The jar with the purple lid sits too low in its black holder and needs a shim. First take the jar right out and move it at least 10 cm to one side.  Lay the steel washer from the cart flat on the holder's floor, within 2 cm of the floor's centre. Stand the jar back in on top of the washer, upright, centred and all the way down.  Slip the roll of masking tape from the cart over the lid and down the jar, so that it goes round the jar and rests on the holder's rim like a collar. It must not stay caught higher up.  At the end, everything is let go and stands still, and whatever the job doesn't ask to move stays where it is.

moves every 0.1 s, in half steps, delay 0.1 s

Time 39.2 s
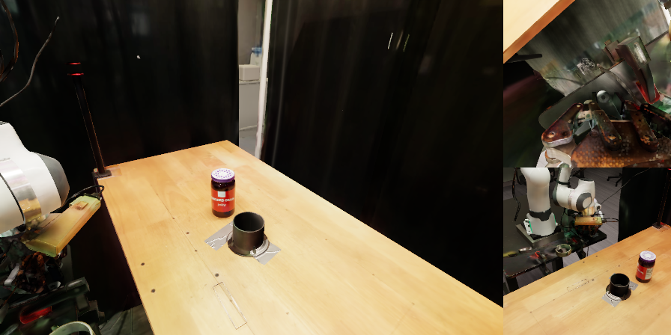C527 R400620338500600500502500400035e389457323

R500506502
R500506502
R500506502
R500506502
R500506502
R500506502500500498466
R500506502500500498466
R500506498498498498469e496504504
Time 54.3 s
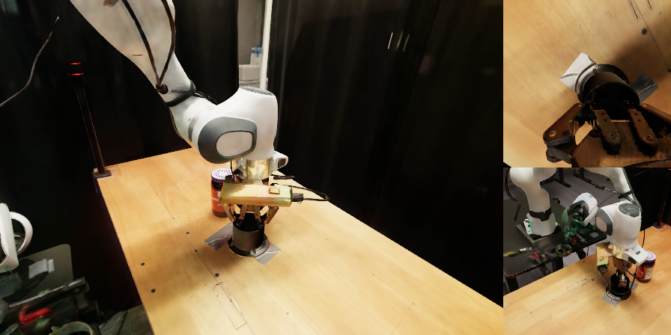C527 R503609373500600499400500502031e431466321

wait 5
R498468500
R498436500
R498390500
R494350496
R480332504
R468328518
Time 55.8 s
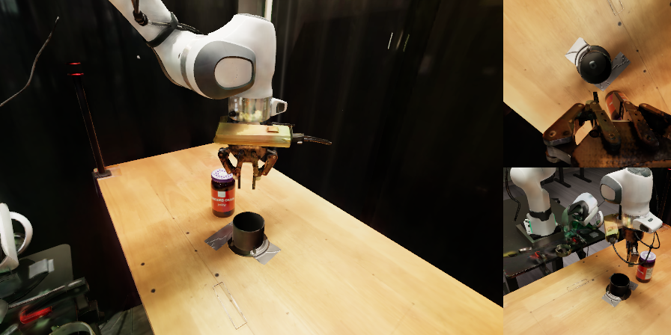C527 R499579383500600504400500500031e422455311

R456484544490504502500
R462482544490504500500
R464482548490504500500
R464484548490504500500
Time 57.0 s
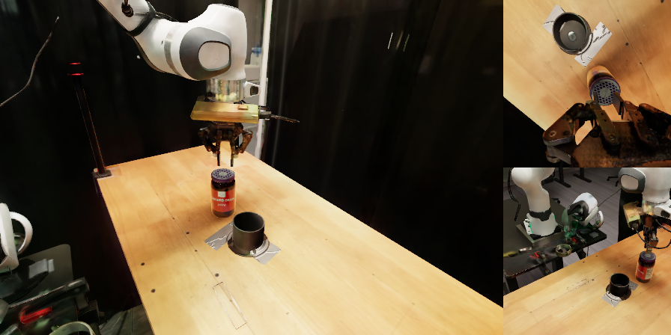C527 R485575401499600504400499500031e418456315

R490492510488504500500
R492494508490504498500
R496494504490504498500
R498496498490504498500
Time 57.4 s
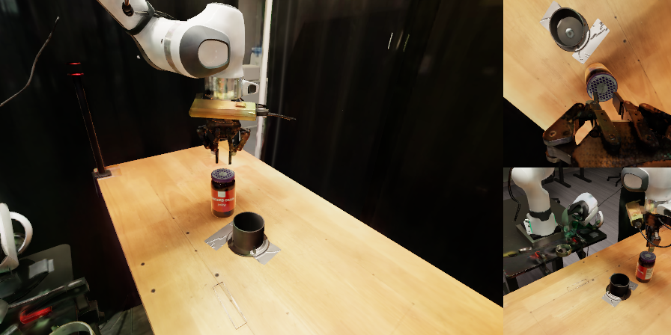C527 R483575403499600504400499500031e418456316

R500496496490504498500
R500496494490504498500
R500496494490504498500
R500496496492504498500
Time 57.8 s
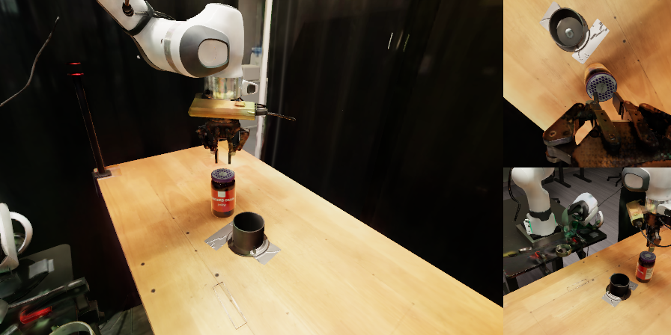C527 R483575403499600502400499500031e418457316

R502496498494504500500
R502498498
R504500498
R504500498
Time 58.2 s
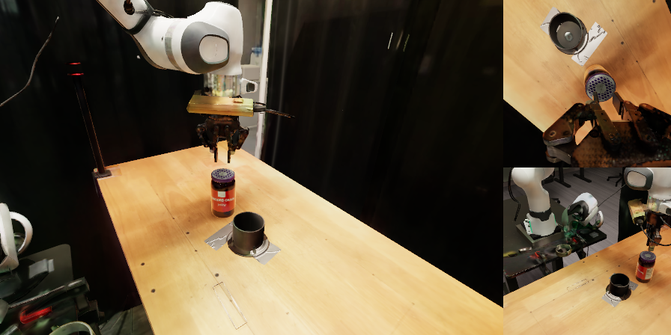C527 R483574403499600499400499502031e418457317

hold
hold
hold
hold
R498512498502498500540
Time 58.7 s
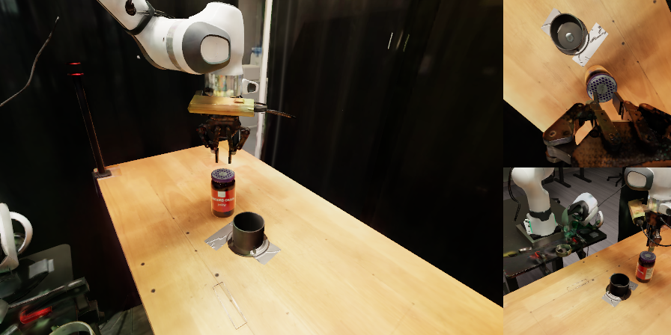C527 R483574403499600499400499503031e418457318

R498526498502498500540
R498538498502498500540
R498548500502498500540
R498558502504498498537
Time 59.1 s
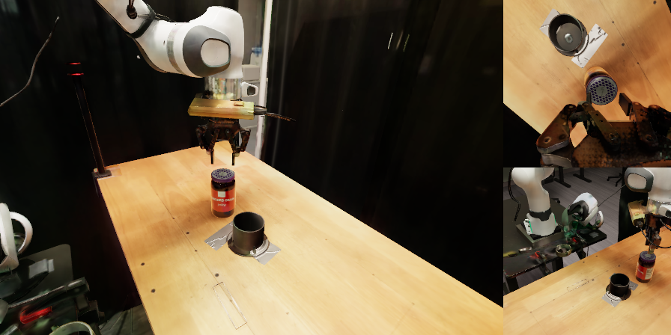C527 R483577402499600497400499502057e418458319

R500566506506498498528
R498570506506498498519
R496568506506498498510
R496560508508500500500
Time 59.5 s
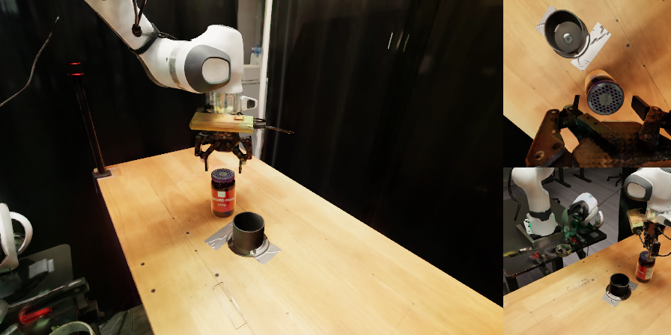C527 R483585402500600496400500502089e420461322

R496544508508500500500
R496536508508500500500
R496528508510500500500
R494526508510500502500
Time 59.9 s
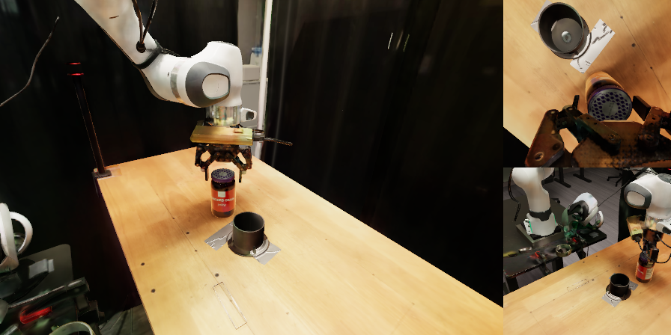C527 R484592402500600495400500502089e421464325

R494526508510500502500
R494526506510500502500
R496526506510500502500
R496524506510500502500
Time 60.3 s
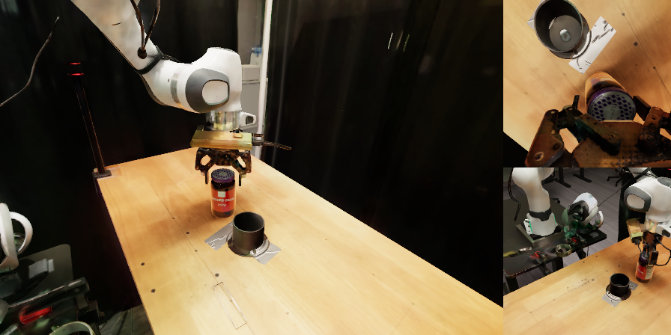C527 R483595402500600495400500502089e421465326

R496518506510500502500
R496512506510500502500
R496508506510500502500
R496504506510500502500
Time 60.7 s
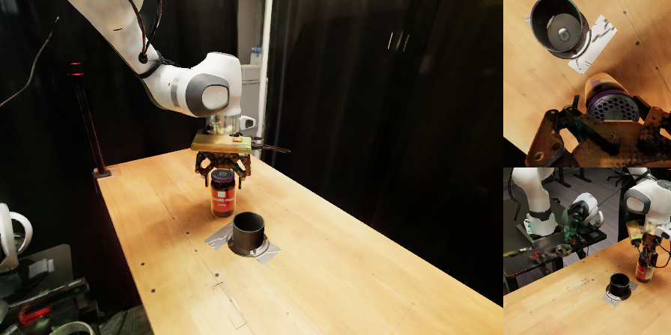C527 R483597402500600496400500503089e422466327

R498504502508498502500
hold
hold
R496496498
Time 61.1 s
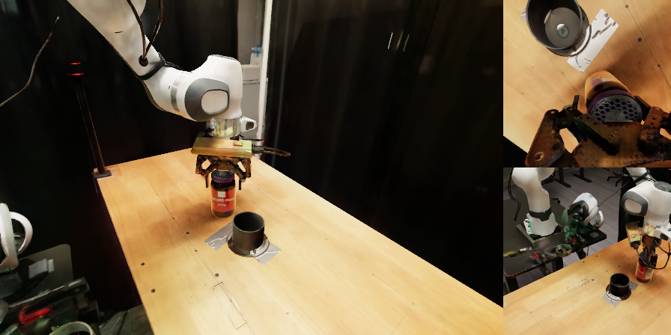C527 R483598403500600499400500502089e423466326

R494494500
R494492500
R496492498
R498494498
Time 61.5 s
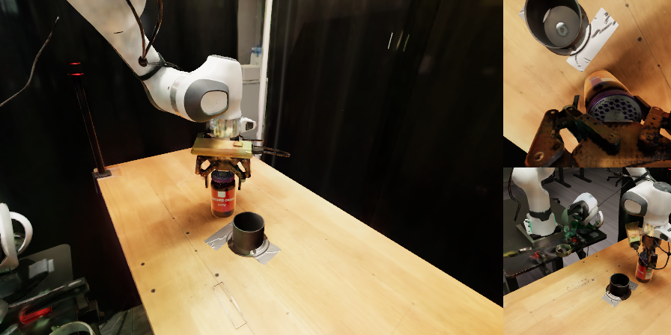C527 R483598403499600500400499502089e423466326

R500496496
hold
hold
hold
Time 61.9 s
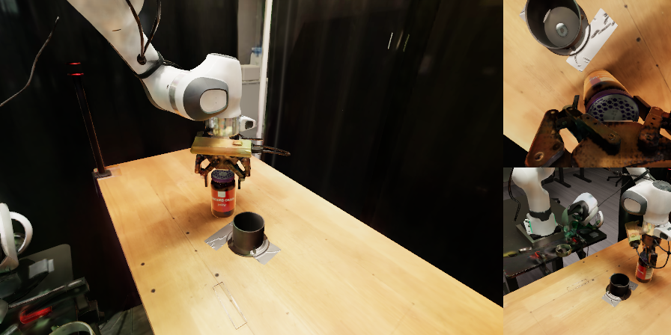C527 R483597403499600500400499502089e423465325

R500502498498500500460
R500500500498500500460
R502500500498500500460
R502500500498500500460
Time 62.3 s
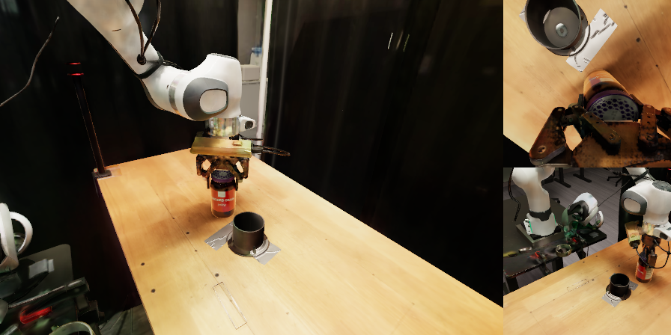C527 R483597403499600500400499502074e422465325

R500506498498500500460
R500506498498500500460
R500506498498500500460
R500506498
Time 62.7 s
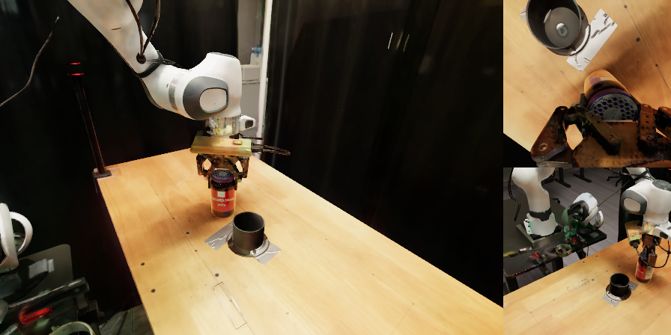C527 R483597403500600500400500502071e422465325

R500506498
R500506498
R500506498
R500506498
R500506498
R500506498
R500506498
R500506498
R500506498
R500506498
R500506498
R500506498
R500506498
R500506498
R500506498
R500506498
R500478498
R500452498
R500420500
R502388504
R510358504
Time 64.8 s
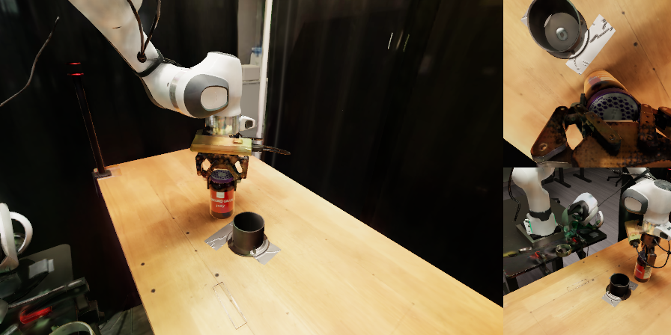C527 R482596401498600496400498501071e422464325

R516334502508502496490
R514354502510504496490
R526366478510504496490
R538382454508504496490
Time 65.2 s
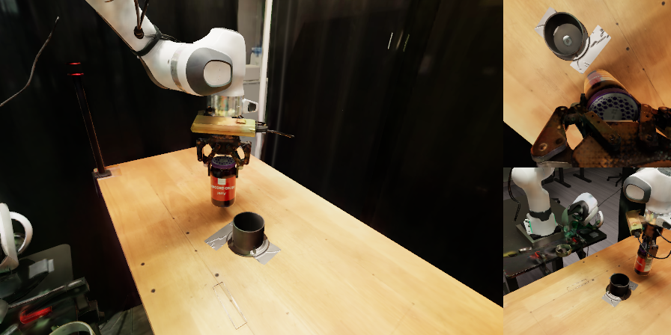C527 R484584400498600496400498501071e420460320

R550398434508502496490
R555406422508500496490
R544416434510498496490
R542422434510498496490
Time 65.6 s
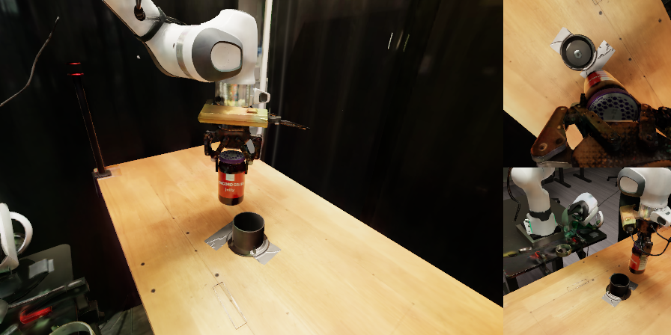C527 R491577391498600494400498503071e420457315

R540428434512496496490
R530432450512496496490
R532440448512496496490
R532444452512496496490
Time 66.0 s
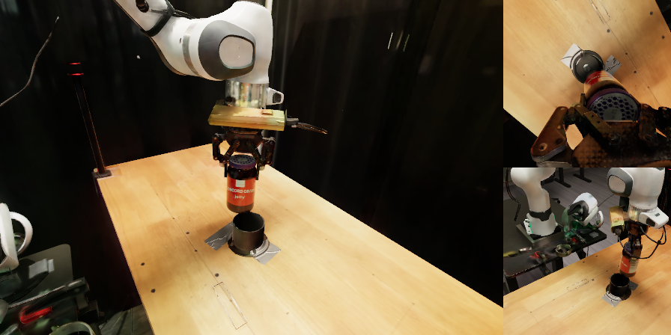C527 R497575381498600494400498503071e421455311

R530448458512496496490
R524460470512498494490
R518470484512498494490
R512474498514498494490
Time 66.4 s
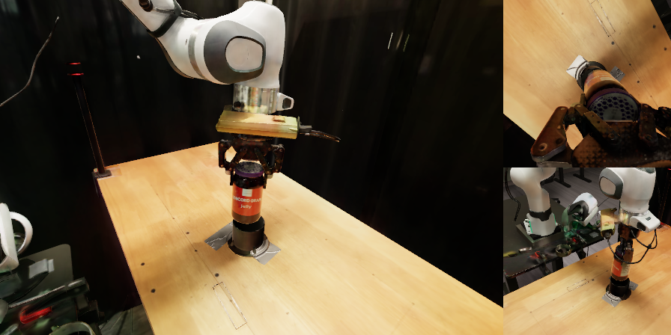C527 R501576373496600493400497503071e422454309

R512470508514496492490
R514470514516496492490
R516470518516498492490
R516472520516498492490
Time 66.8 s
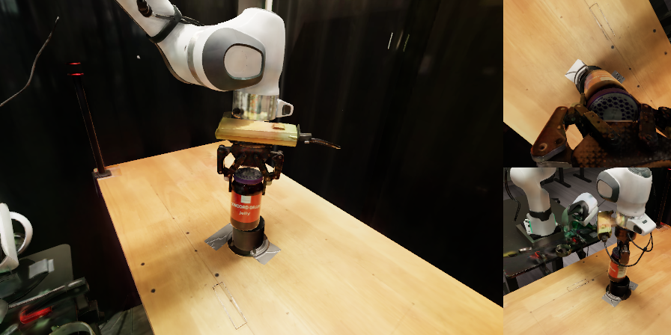C527 R500578371496600493400496503071e422454309

R518476520516498492490
R518478522516498492490
R518478524516498492490
R516476524516500492490
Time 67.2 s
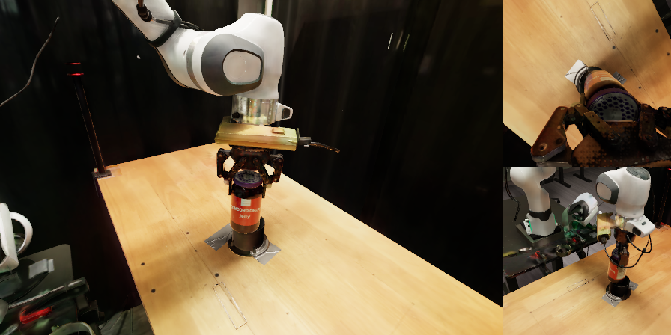C527 R500580370497600493400497502071e422454309

R516476522514500494490
R516474522514500494490
R514474522514500494490
R514474522514500494490
R514474522514500494490
R512474520514500494490
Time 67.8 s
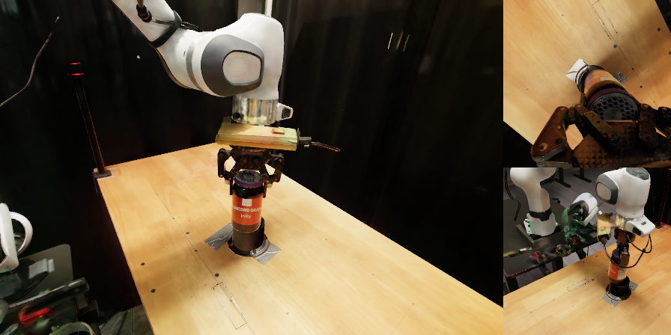C527 R501580371498600494400498502071e423454309

R508476514510498496490
R502478508506498498490
R496480502
R494484500
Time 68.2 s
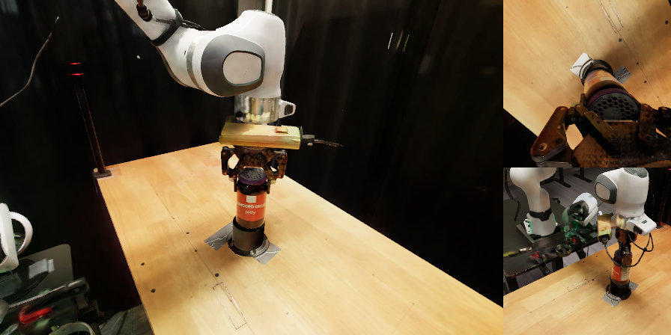C527 R503578373500600498400500502071e423454308

R492490498
R492496496
R494502496
R498504496
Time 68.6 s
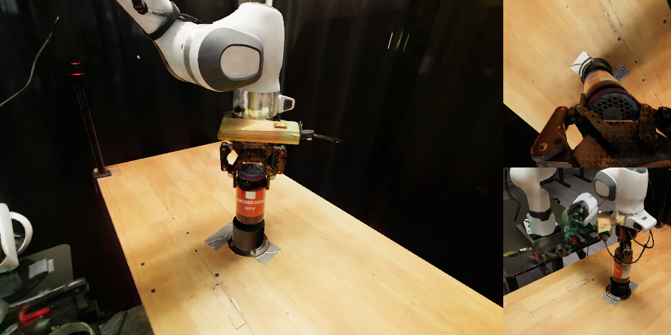C527 R502576374500600500400500502071e422453307

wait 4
R502506500
R504510500
R504516498
R504520498
R504520498
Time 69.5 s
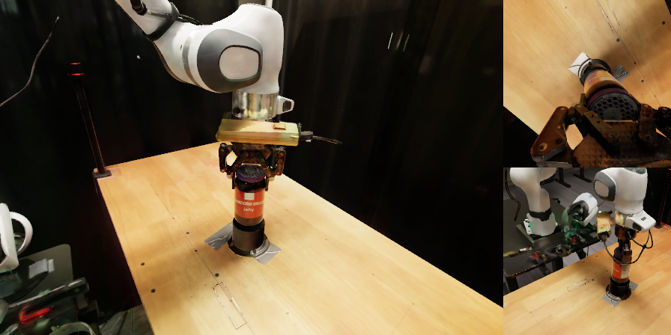C527 R502577373500600499400500502071e422453307

R506516502
R506514504
R508512506
R508510506
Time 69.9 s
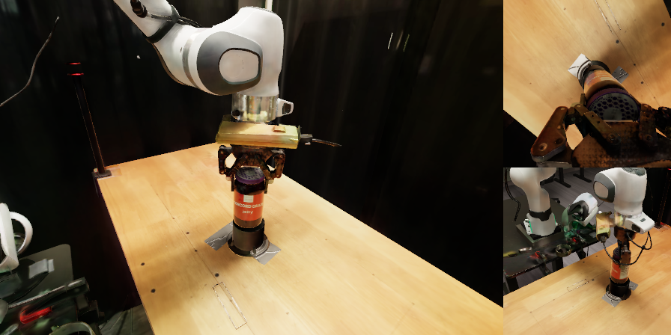C527 R501578372499600499400499501071e422453307

R508510506
R508510506
R508508506
R508504506
R506500506
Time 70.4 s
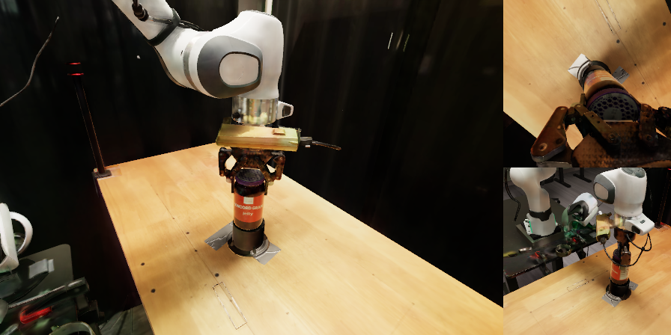C527 R502579372499600499400499502071e422454308

R506498504
R504496504
hold
hold
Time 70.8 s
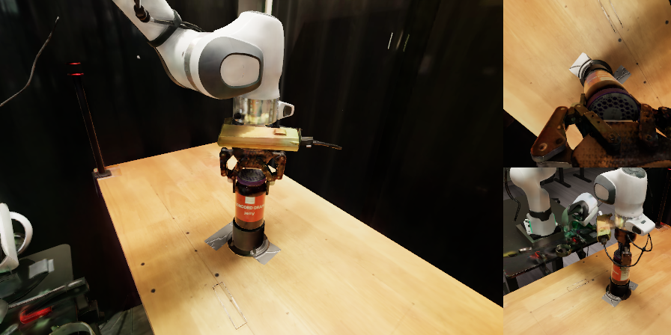C527 R502579373500600499400500502071e423454308

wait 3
R498504498
R498508498
R498514498
R498518500
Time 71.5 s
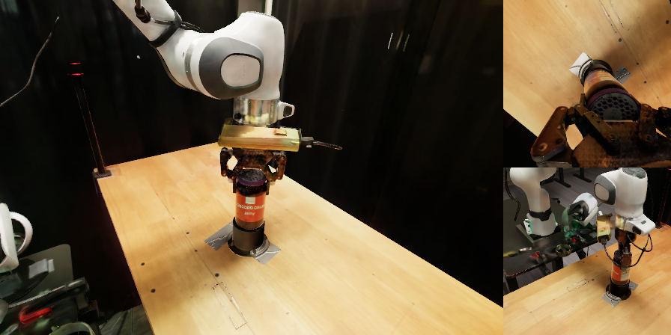C527 R502580373500600499400500502071e423454308

R500522500
R500526502
R500538500
R500546500
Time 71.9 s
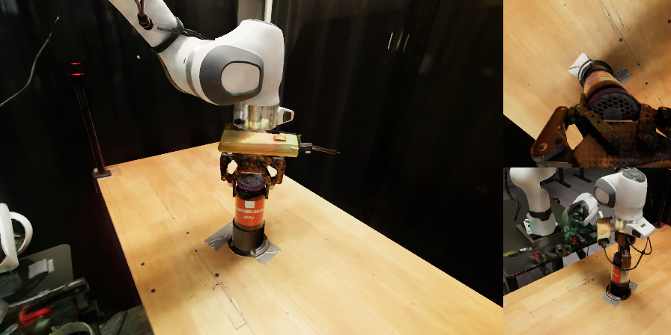C527 R502583373499600499400499502071e424455310

R500540500
R498538498
R498532498
R498528498
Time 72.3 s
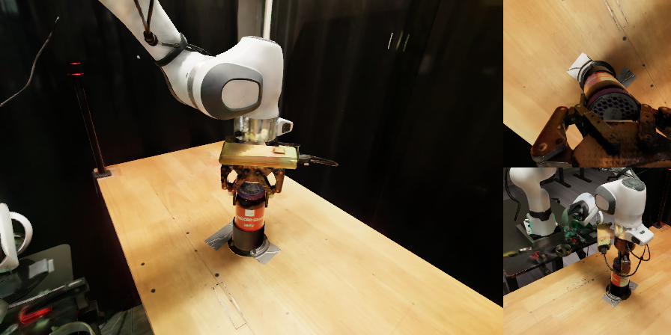C527 R503589373499600498400499502071e426457312

R498524498
R498518498
R496516498
R496516498
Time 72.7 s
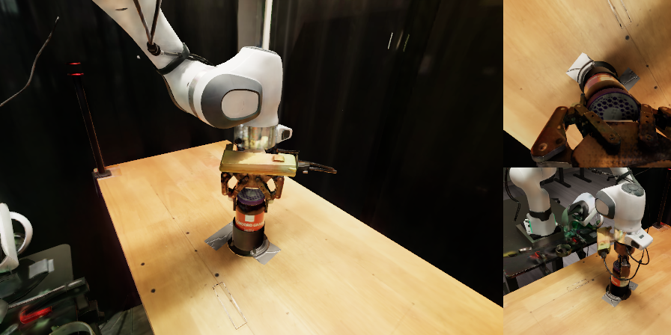C527 R503592373499600498400499502071e427459314

R496518498
R496518498
R496512498
R496508498
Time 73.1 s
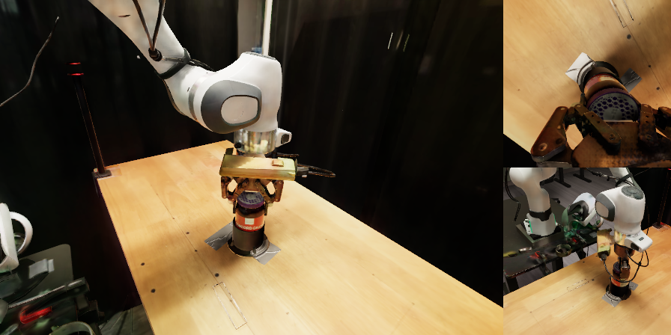C527 R503595373499600498400499502071e428460314

R498502498
R498502498
R498502498
R498502498
R496502498
R496502498
R496502498
R496502498
R496502498
R496502498
R496502498
R496502498
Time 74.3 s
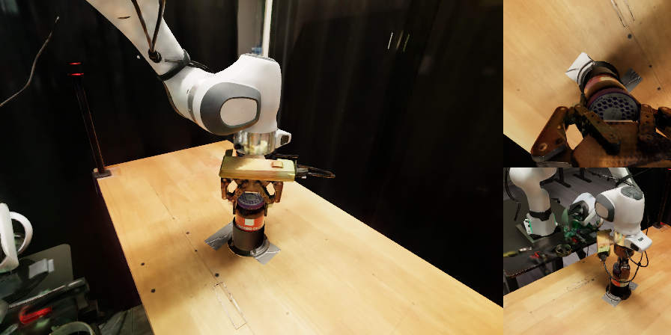C527 R503595373500600499400500502071e428460314

R498502498
R498502498
R498502498
R498502498
R498502498500500500519
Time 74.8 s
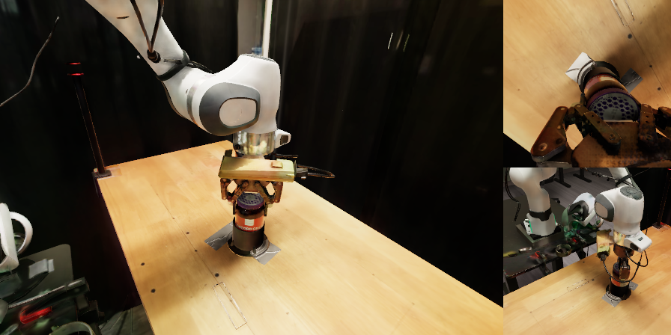C527 R503595373500600499400500502071e428460314

R498502498500500500519
R498502498500500500519
R496502496500500502512
R496502494
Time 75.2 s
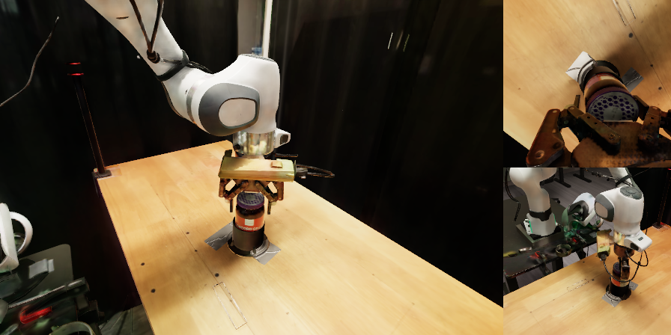C527 R503595374501600500400501502088e428460314

R496502496
R498500496
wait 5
R498470492
R498440486
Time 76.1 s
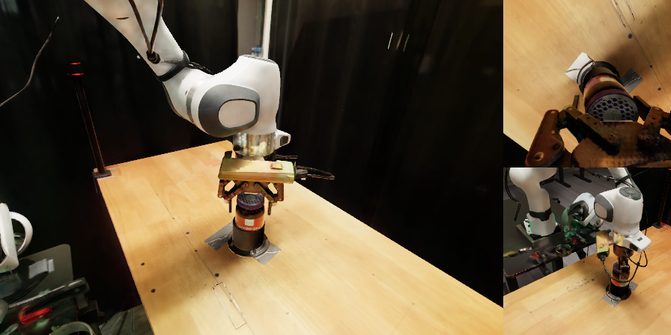C527 R503595373500600500400500502089e427459314

R496404474
R494380464
R474396442494508502500
R457422424490518502500
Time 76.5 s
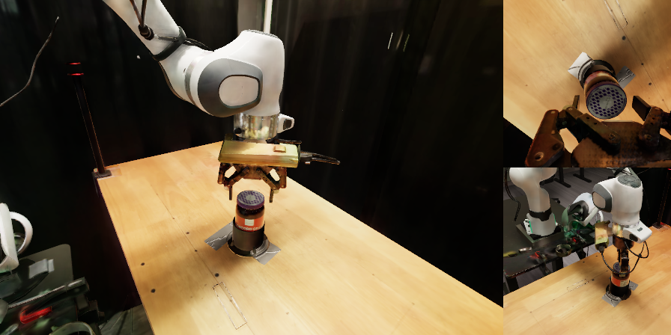C527 R503583372499600502400499502089e424455308

R451456426488522502500
R441486424486526504500
R435504424486530504500
R431514420484532504500
